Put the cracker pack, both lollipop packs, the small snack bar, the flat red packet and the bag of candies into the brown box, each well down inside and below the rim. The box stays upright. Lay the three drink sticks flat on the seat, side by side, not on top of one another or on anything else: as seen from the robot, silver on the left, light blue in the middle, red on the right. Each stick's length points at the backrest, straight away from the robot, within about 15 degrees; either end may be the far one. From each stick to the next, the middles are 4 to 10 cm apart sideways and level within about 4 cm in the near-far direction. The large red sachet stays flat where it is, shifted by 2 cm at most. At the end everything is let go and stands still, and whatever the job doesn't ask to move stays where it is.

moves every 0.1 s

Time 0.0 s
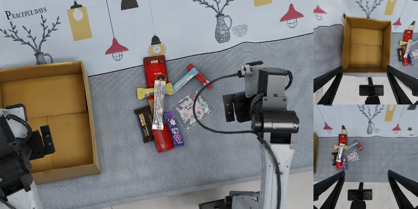C577 R551783322491589546598498522098 L414785297490589544598501521098

R490507502498501500500
R480514504496502500500
R470523506493504500490
R467528508491507500490
R473526508492509499494
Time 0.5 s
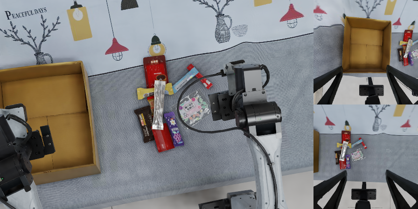C577 R540789324491592539597500524089 L414785297490589544598501521098

R473525509493510499492
R472525508493511499492
R470527508493510499500
R469529508492510499493
R469529507492511499493
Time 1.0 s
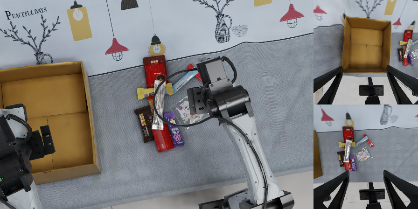C577 R527799327494595529598501517076 L414785297490589544598501521098

R469528507492510499500
R469528507492510499492
R469527507492510499493
R469525508493509499500
R468523509494509500492
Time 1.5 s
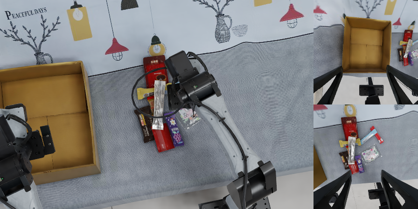C577 R514812329497599516600501510066 L414785297490589544598501521098

R467523508495509500492
R468523507494508500500
R468526506493508500494
R469528505492508500494
R473526503493507501500
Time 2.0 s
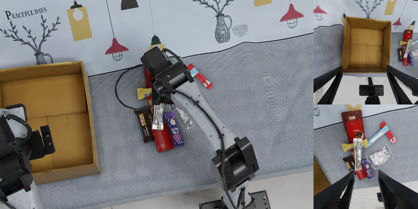C577 R503824333501600509600499502055 L414785297490589544598501521098

R477524500493506501495
R482520498494506502495
R484517499494505502500
R487511498495504502500
R490511497495503501500
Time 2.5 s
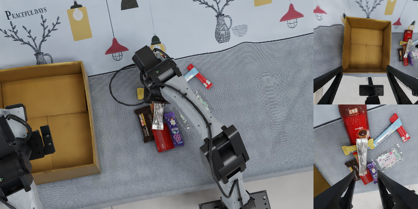C577 R498833335501600504600500497050 L414785297490589544598501521098

R492510495496502501500
R493510495496502501500
R493511494495502501500
R495514492495501500500
R496516491495501499500
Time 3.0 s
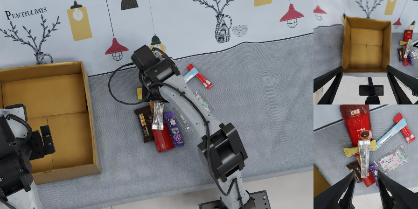C577 R497834336499600504600501496050 L414785297490589544598501521098

R498517490495501499500
R498515489494501499500
R499512489494501499500
R499510490494501499500
R499509489494501498500
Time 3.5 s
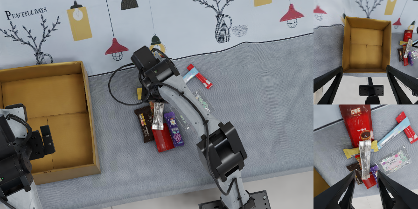C577 R496836336498600504600502496050 L414785297490589544598501521098

R500509489494501498500
R500509489494501498500
R500508489495501499500
R500507489495501499500
R500507489495501498500
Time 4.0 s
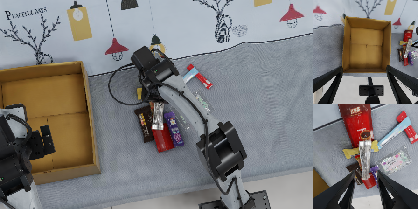C577 R496837336498600504600502496050 L414785297490589544598501521098

R500507489495501498500
R500506489495500498500
R500507489495500498500
R500506489495500498500
R500507489495500498500
R500506489495500498500
R500507489495500498500
R500507489495500498500
R500507489495500498500
R500507489495500498500
R500507489495500498500
R501506490495501498500
R502506491495501499500
R503504492496501499500
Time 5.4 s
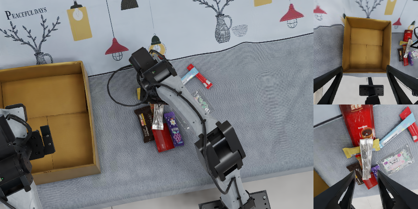C577 R495838335499600503600502496050 L414785297490589544598501521098

R504502493496501499500
R503501494497501499500
R503501494497500499500
R503501495497500499500
R503512494497500499500
R503521494497500499500
R503522495
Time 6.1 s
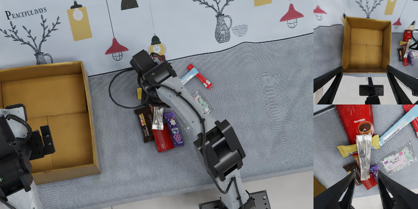C577 R497842333500600499600500495050 L414785297490589544598501521098

R499520499
R497517502
R497516502
R497512502
R497510502
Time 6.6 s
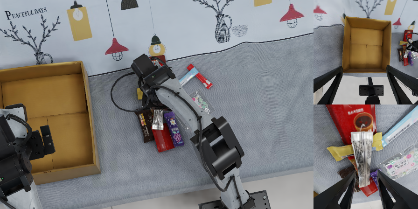C577 R497848333500600499600500495050 L414785297490589544598501521098

R497509502
R498510500
R498509500
R498509500
R498509500
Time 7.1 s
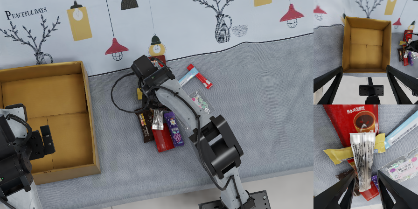C577 R497851333500600500600500495050 L414785297490589544598501521098

R499509499
R499506499
R498504500
R498502500
R499502499
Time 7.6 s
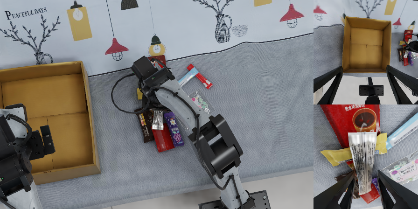C577 R497852333500600500600500495050 L414785297490589544598501521098

R499502499500500500495
R499502499500500500495
R499502499499501500495
R500502499499501500495
R500501499499501500495
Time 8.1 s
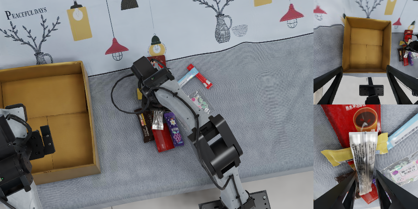C577 R496852333500600500600500495041 L414785297490589544598501521098

R500501499499500500495
R500501499499500500495
R500501499499500500495
R500501499499500500495
R500501499499500500495
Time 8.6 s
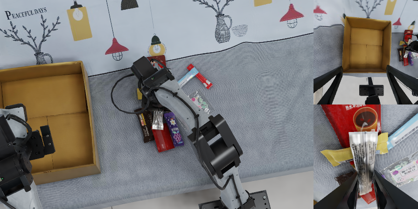C577 R496853333499600500600501495033 L414785297490589544598501521098

R500501499500500500495
R500501500500500500495
R500500500500500500495
R500500500500500500495
R500500500500500500495
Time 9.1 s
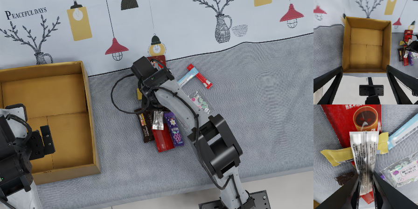C577 R496853333499600500600501495027 L414785297490589544598501521098

R500500500500500500495
R500500500500500500508
hold
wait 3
R501487500
R502474500
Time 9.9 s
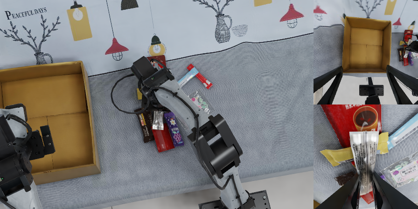C577 R496852333500600499600500495026 L414785297490589544598501521098

R518463505500498500500
R532453511501496500500
R544459514501494501500
R551464516502493502500
R549470516503491502500
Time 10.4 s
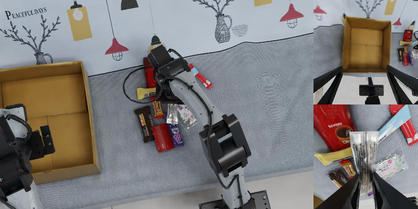C577 R509846337501600497600499497026 L414785297490589544598501521098

R533476508503491502500
R533481505502491501500
R537483505502491501500
R545483508502491501500
R537482507503493501500
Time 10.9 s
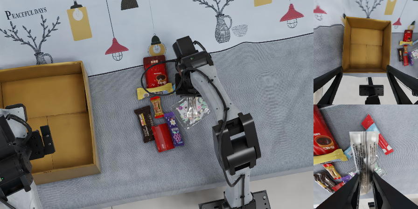C577 R523845342500600496600500504026 L414785297490589544598501521098

R536482507503492501500
R537482506503491501500
R543482508503490501500
R536482506503493501500
R536485507503492501500
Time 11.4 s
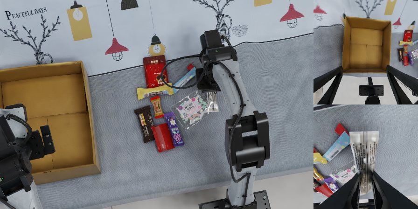C577 R537845345500600496600501509026 L414785297490589544598501521098

R535487508503490500500
R539489510503490500500
R536498510503492500500
R528505510504493500500
R518510509504493500500
